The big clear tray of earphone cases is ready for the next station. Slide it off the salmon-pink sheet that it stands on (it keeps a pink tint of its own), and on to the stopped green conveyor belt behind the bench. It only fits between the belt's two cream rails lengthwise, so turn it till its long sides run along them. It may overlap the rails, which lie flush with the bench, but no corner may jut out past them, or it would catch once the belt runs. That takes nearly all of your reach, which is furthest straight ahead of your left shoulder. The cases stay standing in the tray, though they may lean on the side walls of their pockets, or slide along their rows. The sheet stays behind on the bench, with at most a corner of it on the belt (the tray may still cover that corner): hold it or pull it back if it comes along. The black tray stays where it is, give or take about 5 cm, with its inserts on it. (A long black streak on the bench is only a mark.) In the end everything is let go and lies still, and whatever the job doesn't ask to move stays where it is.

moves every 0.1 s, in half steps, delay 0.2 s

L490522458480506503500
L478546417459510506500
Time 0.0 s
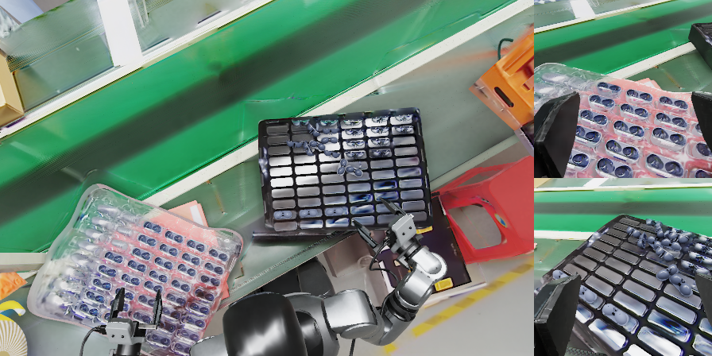C578 R552720276439530573578509562080e558724208 L418719231503528596600500497080e455727174

L468560387447512510500
L465558382449512511500e492428437
L464558380446514512500e490418441
L469558384447516510500
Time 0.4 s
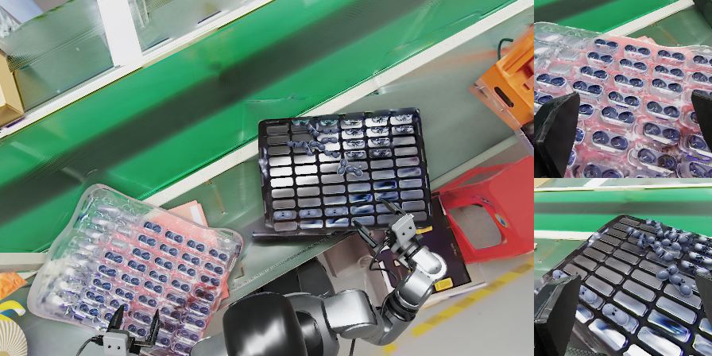C578 R552720276439530573578509562080e558724208 L415727216508551586600501490080e454720167

L468560392452516509500
L468566392449512511500
L471574401448510513500
L474580411450508513500e482470496
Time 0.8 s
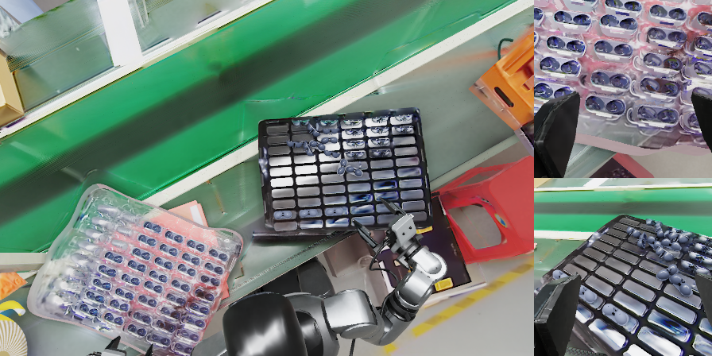C578 R552720276439530573578509562080e558724208 L409738196512577563598501480080e451708159

L476576427455506513500e482470496
L480570439460506510500
L486552458473502509500
L487536467480502507500
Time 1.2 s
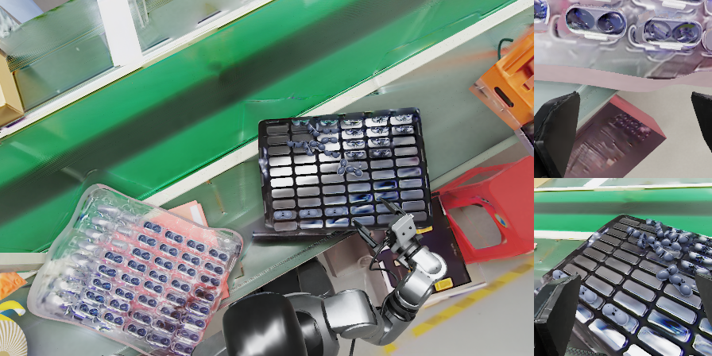C578 R552720276439530573578509562080e558724208 L405752183509592538597501474080e448703158

L491516479488500504500e494488500
L494504487493498502500e494486498
L496496494
L495494496
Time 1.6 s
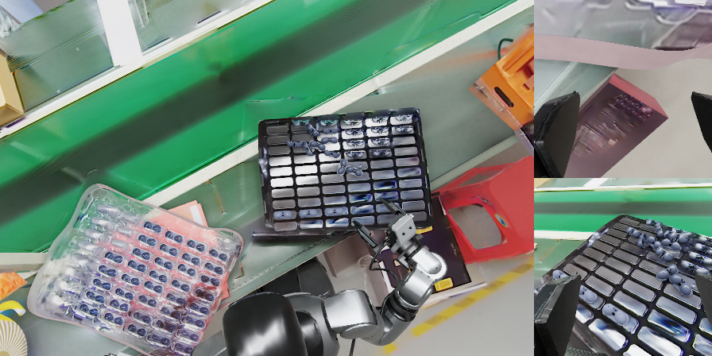C578 R552720276439530573578509562080e558724208 L404759178507596527596501472080e447704159

L495494496
L495494496
L495494496
L494494498
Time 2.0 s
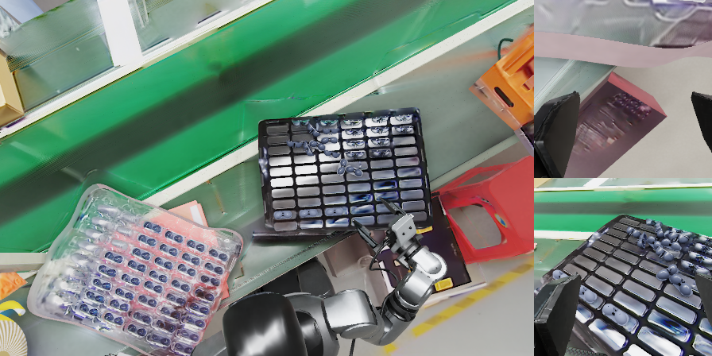C578 R552720276439530573578509562080e558724208 L404759178508596526596500473080e447703159

L496496499
hold
hold
hold
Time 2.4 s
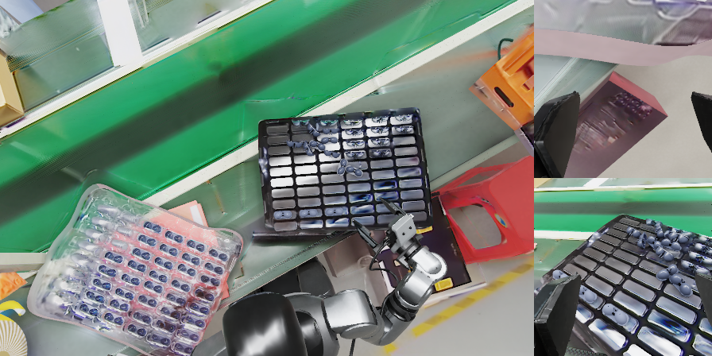C578 R552720276439530573578509562080e558724208 L404758178507596527596501473080e447703159

hold
L503522514504500500500
L508544529509500499500
L516548536508502497500
L520538531
L518522530
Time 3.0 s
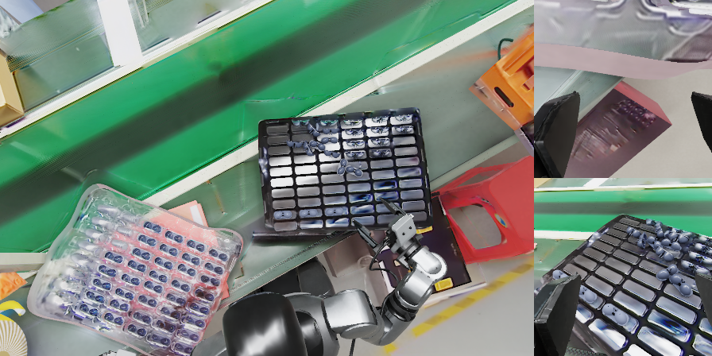C578 R552720276439530573578509562080e558724208 L404762182506595531596503474080e446705160

L517512534
L519506535501500498500
L520504537503498499500
L521504540505496498500
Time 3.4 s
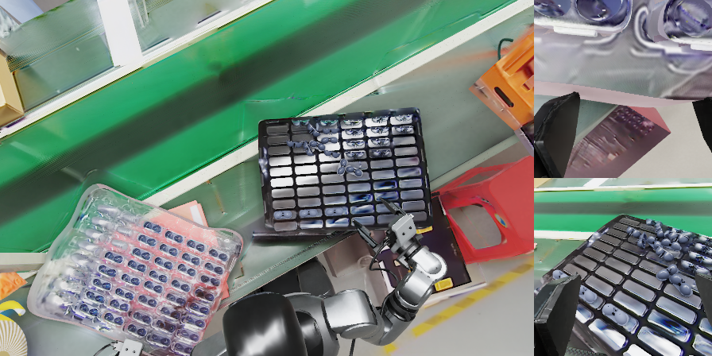C578 R552720276439530573578509562080e558724208 L406765187507595531597502474080e447707160

L527504549508494497500
L534506558510494495500
L536506558510490497500
L537506567510490495500
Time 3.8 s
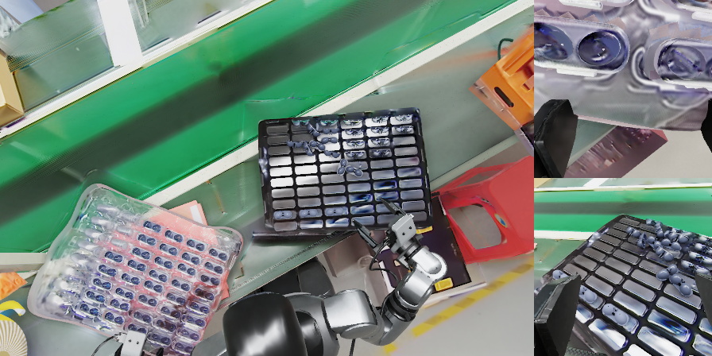C578 R552720276439530573578509562080e558724208 L409765192505594533598502478080e449708160

L537506572510492495500
L536506574510492495500
L536506574511492498500
L534506573511490498500
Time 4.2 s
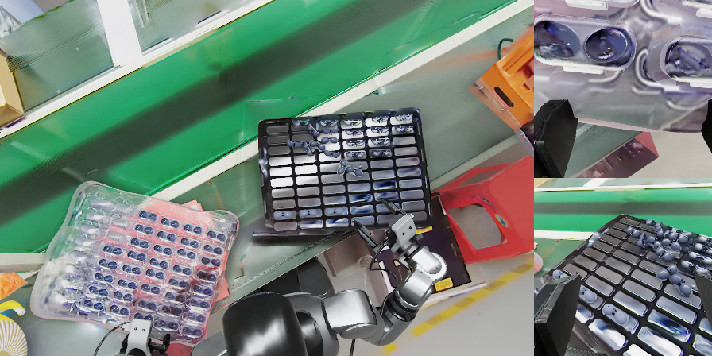C578 R552720276439530573578509562080e558724208 L413765200503593537599502487080e451711161

L534506573511490498500
L533506572511492498500
L532506574510492497500
L530506573510492497500
